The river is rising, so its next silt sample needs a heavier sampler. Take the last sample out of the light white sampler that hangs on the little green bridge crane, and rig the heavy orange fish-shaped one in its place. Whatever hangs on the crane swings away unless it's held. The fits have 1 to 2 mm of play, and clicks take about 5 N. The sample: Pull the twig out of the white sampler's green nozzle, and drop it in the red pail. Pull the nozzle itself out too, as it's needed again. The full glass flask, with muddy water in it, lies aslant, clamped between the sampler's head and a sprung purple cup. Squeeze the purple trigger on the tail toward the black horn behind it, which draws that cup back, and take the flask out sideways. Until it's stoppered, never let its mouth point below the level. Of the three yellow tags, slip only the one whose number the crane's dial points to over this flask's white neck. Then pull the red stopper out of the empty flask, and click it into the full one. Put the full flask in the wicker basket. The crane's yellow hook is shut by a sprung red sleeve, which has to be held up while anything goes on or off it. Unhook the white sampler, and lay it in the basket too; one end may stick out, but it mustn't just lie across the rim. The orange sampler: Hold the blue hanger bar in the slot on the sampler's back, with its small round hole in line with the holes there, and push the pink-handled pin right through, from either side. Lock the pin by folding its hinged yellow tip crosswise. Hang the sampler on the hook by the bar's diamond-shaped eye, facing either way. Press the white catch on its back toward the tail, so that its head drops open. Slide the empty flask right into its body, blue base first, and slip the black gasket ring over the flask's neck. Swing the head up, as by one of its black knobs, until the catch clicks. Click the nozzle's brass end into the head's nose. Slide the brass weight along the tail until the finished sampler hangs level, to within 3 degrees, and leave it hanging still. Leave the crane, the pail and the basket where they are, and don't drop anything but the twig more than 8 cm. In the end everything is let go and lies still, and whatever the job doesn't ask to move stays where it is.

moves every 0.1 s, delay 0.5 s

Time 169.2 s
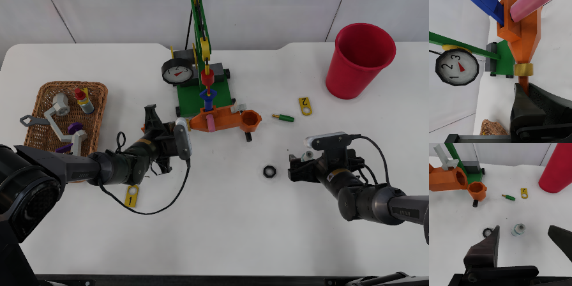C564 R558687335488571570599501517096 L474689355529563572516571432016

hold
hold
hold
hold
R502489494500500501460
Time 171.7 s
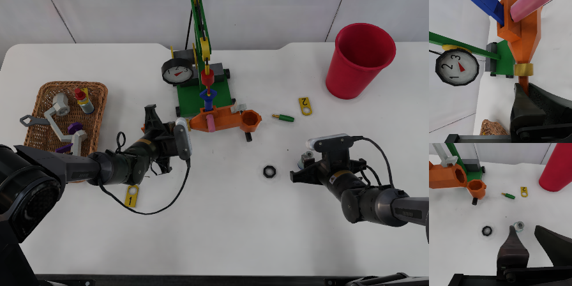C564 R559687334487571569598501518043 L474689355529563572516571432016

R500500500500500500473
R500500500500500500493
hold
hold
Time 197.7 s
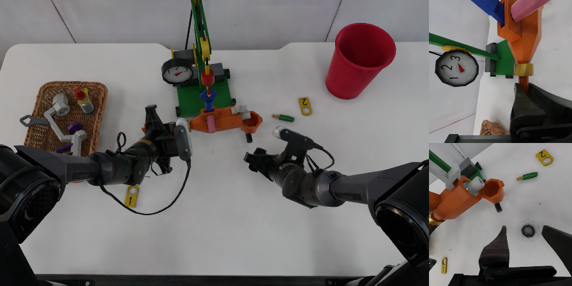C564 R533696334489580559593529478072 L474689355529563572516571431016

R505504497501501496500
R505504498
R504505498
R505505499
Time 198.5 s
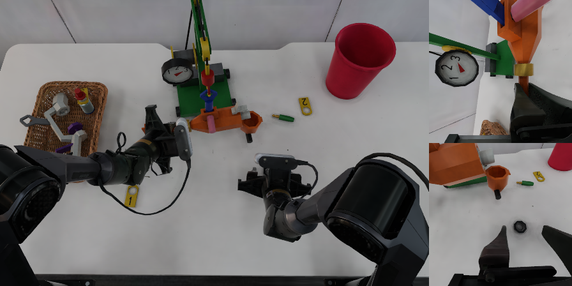C564 R534699329503571571600503493072 L474689355529563572516571431016

hold
hold
R501507505500500499482
R502514511501499499482
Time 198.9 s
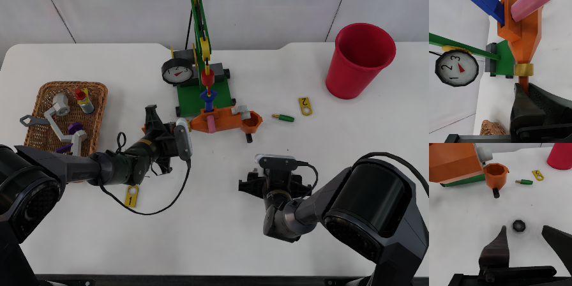C564 R535700328505571570600502492072 L474689355529563572516571431016

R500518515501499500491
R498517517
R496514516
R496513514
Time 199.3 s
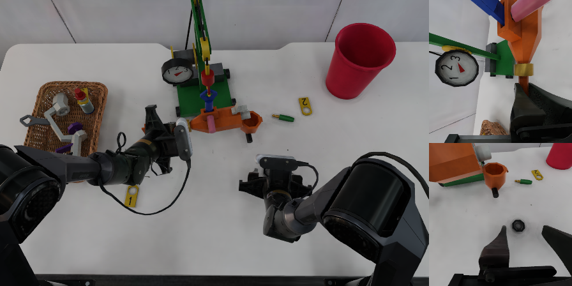C564 R535700328505571570600501492067 L474689355529563572516571431016

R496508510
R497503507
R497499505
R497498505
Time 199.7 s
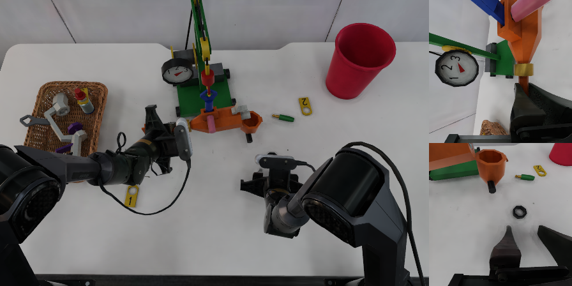C564 R537707331506572569600499492054 L474689355529563572516571431016

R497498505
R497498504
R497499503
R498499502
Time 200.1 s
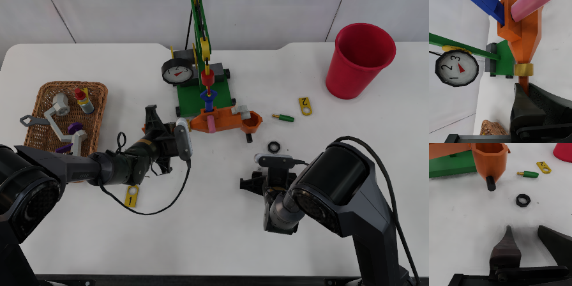C564 R536710333506572570600499492054 L474689355529563572516571431016

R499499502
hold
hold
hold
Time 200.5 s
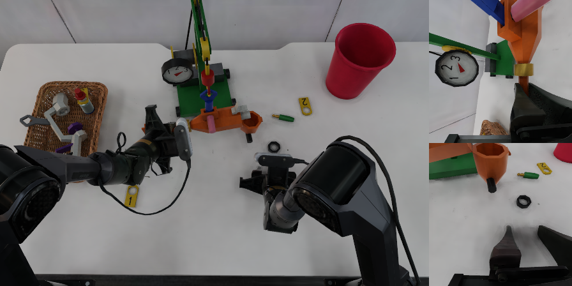C564 R536709334505571570600500492054 L474689355529563572516571431016

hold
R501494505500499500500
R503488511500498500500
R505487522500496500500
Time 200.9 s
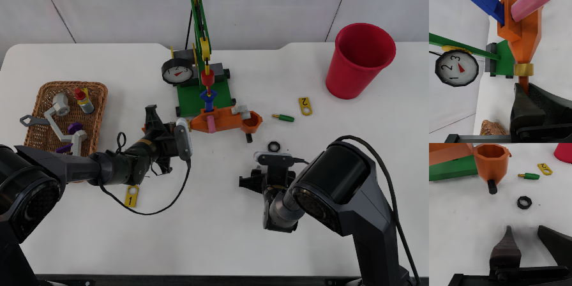C564 R536709334505571570600500492054 L474689355529563572516571431016

R507489530499494500500
R507493532499493500500
R507496531499493499500
R504502523499494499500
R501506517499496499500
R500512510498497500500
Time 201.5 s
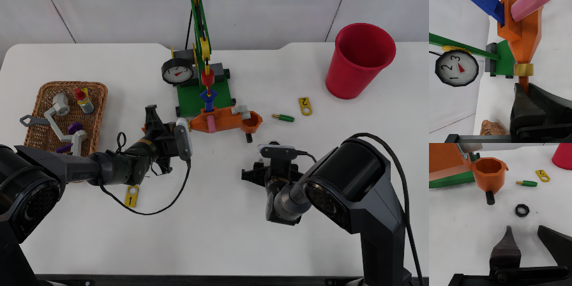C564 R538706340504570571600501493054 L474689355529563572516571431016

R499517506497498500500
R499514502
R499508500
R499504498
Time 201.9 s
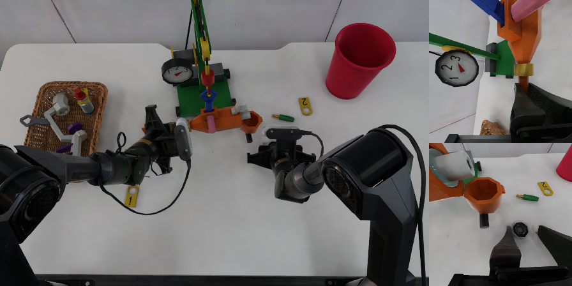C564 R540705350500570572600501498054 L474689355529563572516571431016

R499503498
R499504497
R499504498
R499503498
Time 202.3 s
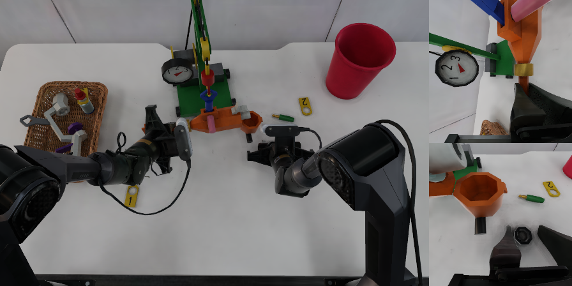C564 R540708353499570571600500501054 L474689355529563572516571431016

R499502498
hold
hold
hold
R500500500500500500460
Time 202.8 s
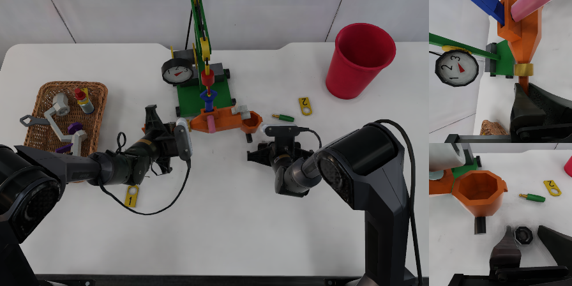C564 R540709353499571571600500501054 L474689355529563572516571431016

R500500500500500500460
R500500500500500500461
R500500500500500500470
R500500500500500500470
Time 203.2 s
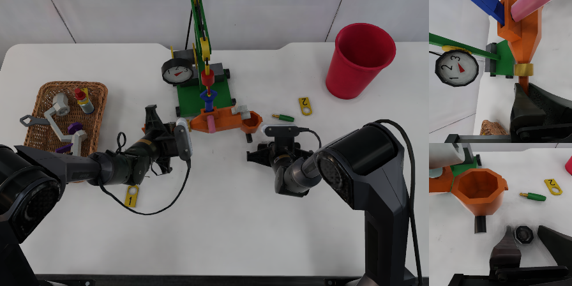C564 R540709352499571570600501501054 L474689355529563572516571431016

R500500500500500500470
hold
hold
R502491500
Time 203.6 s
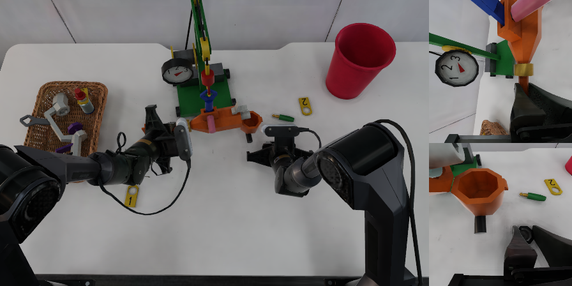C564 R540709352499571570600501501031 L474689355529563572516571431016

R503481500
R503479501497505506490
R504480501495510510490
R503490502491516517490
R500495504489519522490
R499497505488522525490
R498497505487523526490
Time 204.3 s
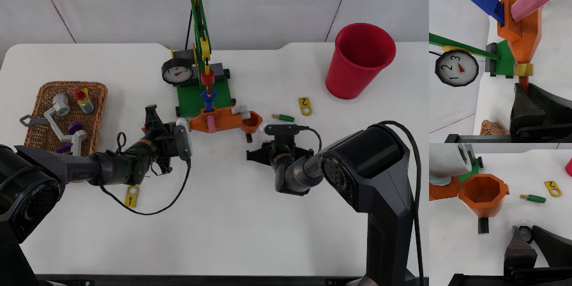C564 R539706353498572570600502501031 L474689355529563572516571431016

R497495505487523526490
R497494505486523526490
R497489503486523526490
R498485502486523527490
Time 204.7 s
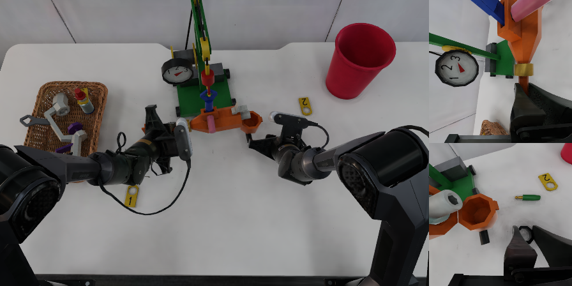C564 R540704353496578562597518484031 L474689355529563572516571431016

R498478498488523526490
R497472496488523526490
R494467495487523526490
R493464495486522526490
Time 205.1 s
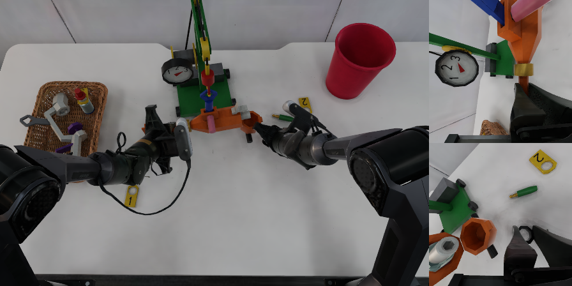C564 R539704354488585551581539455031 L474689355529563572516571431016

R490464496487522525490
R487464496487523525490
R485470503484522525490
R483475510482521525490
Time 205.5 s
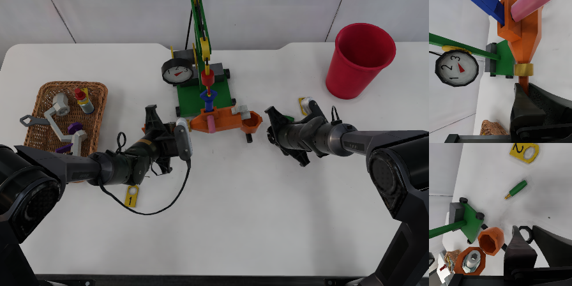C564 R539700354476586545555550433031 L474689355529563572516571431016

R484485516481515524490
R485495518482510524490
R486501514485506520490
R486500511489504517490
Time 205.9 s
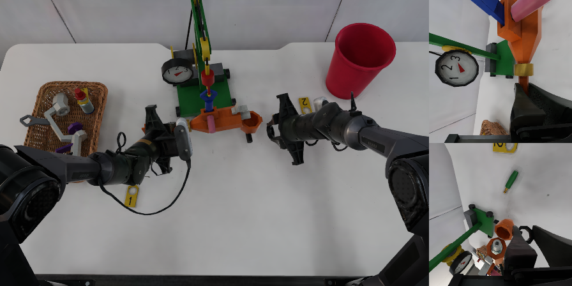C564 R536688353462585538518547413031 L474689355529563572516571431016

R484499505493502511490
R483498501496501507490
R488498500498500504490
R491497499
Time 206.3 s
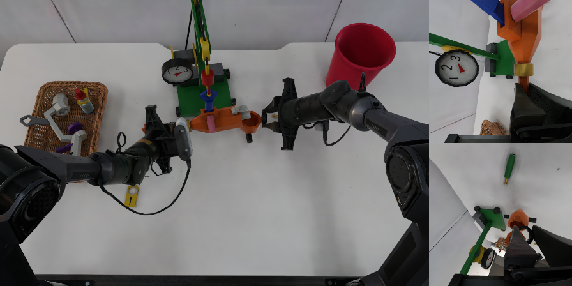C564 R532684359448580530492530405031 L474689355529563572516571431016

R493497499
R494497499
R495497499
R495497499
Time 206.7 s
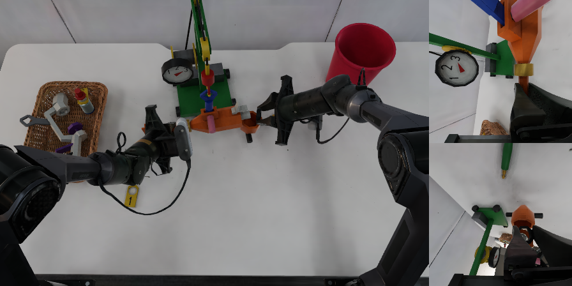C564 R528685361441576526487522403031 L474689355529563572516571431016

R495497499
R497498499
hold
hold
hold
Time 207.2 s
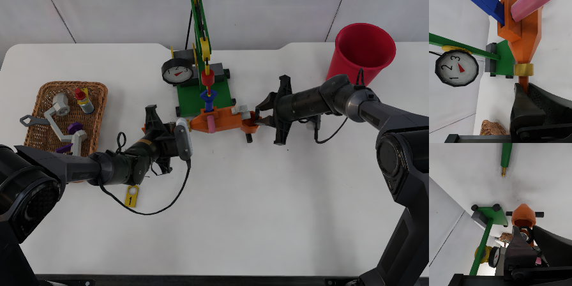C564 R527685361440576525487522403031 L474689355529563572516571431016

hold
R500500499500502500490
R499500497
R497500497
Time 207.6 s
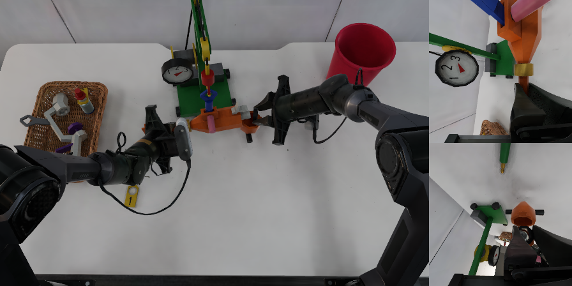C564 R526684361439575525487521403031 L474689355529563572516571431016

R496500499
R497499502
R498499503
R500499505
R501499506
R501499508
R500500508
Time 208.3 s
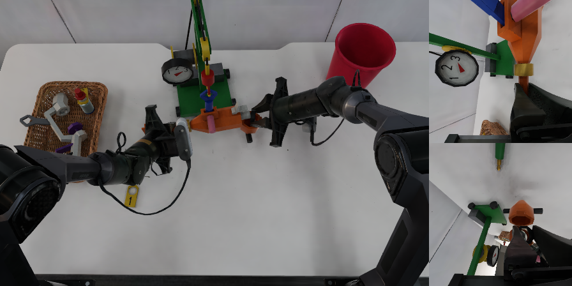C564 R525685359438575524486520403031 L474689355529563572516571431016

R500501507500499498490
R500502505500497498490
R499502503500493498490
R498501501500490499490
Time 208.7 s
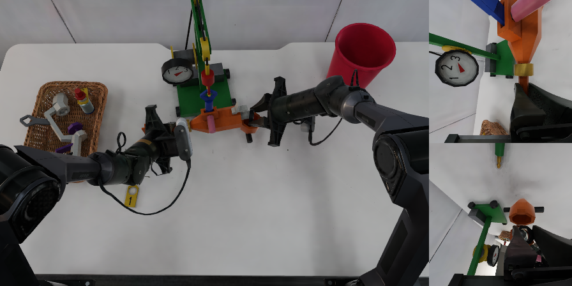C564 R524684360438575524485520403031 L474689355529563572516571431016

R498501501499487499490
R499501500499485499490
R498501499499484498490
R498502499499484498490
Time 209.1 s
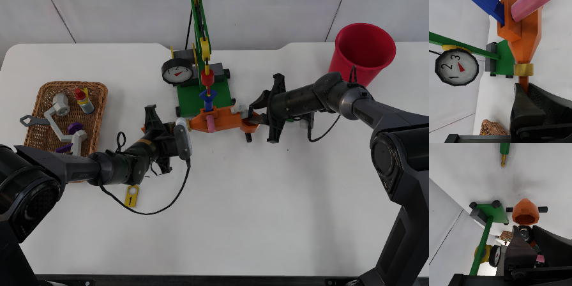C564 R523684362438575524486519403031 L474689355529563572516571431016

R497502498500487499490
R496502496500490499490
R498502497500494499490
R497502498501496499490
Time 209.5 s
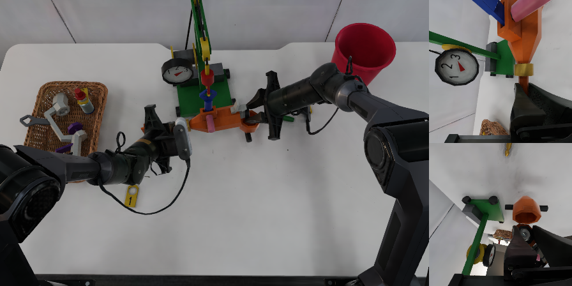C564 R521684362435575514500518402031 L474689355529563572516571431016

R495502498
R494502498
R496502499
R497502500
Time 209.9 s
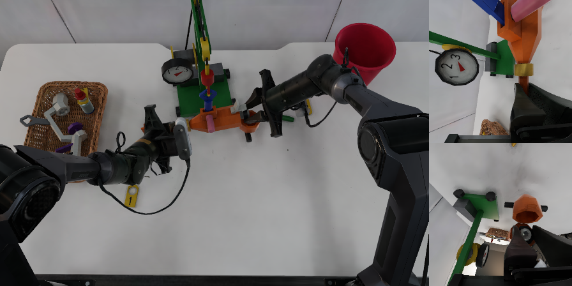C564 R520685361434575505512516402031 L474689355529563572516571431016

R498502500
R498502500
R499502500
R499502500
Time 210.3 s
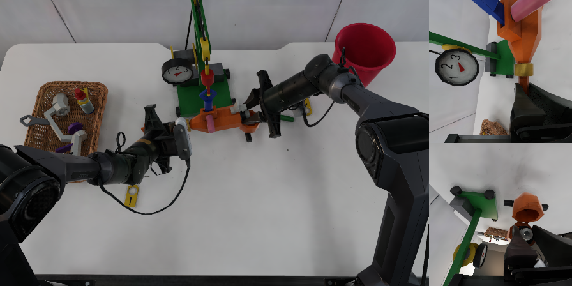C564 R518685361434575503514516402031 L474689355529563572516571432016

R499502500
hold
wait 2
R500501500500500500532
R500501500500500500532
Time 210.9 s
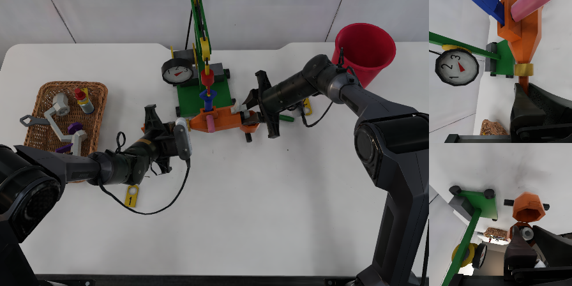C564 R518685361434575503514517402031 L474689355529563572516571432016

R500501500500500500526
R502500501500501500507
R502500501
R502500501
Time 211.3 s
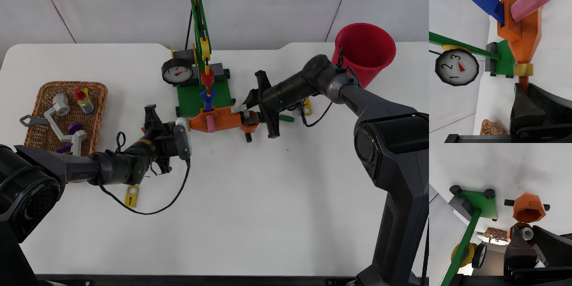C564 R518685361435576504515517403031 L474689355529563572516571432016

R502500501
R510499502
R518498503
R524498501502499497500
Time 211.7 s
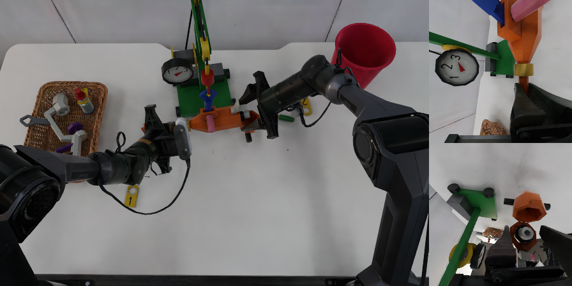C564 R517685360435576503516517403062 L474689355529563572516571432016

R527498499504498493500
R522499493508495487500
R517499492513493483500
R517501492519492479500
R514502491522491476500
R514502490524490476500
R514501490525489477500
